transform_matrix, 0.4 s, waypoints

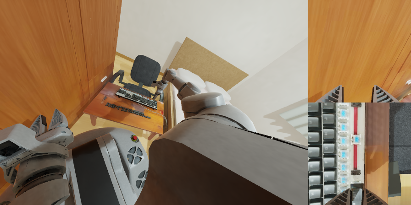R 437 -656 64, 4 -4 -100, 73 -68 6, 13. L 341 67 286, 93 -2 -36, 10 -95 30, 35. Base. Head -43 54. Camera 43 -22 687, 37 -64 -67, -56 -73 39
right matrix: 0.683 0.729 0.039 0.437 0.730 -0.682 -0.044 -0.656 -0.006 0.058 -0.998 0.064; gripper: 0.013
left matrix: 0.344 0.098 0.934 0.341 0.315 -0.949 -0.017 0.067 0.884 0.300 -0.358 0.286; gripper: 0.035
base: 0.000 0.000 0.000
head: -0.756 0.950

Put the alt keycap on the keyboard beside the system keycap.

right matrix: 0.685 0.727 0.046 0.441 0.728 -0.684 -0.044 -0.657 0.000 0.064 -0.998 0.061; gripper: 0.010
left matrix: 0.345 0.097 0.933 0.341 0.315 -0.949 -0.018 0.067 0.884 0.300 -0.358 0.286; gripper: 0.036
head: -0.756 0.948
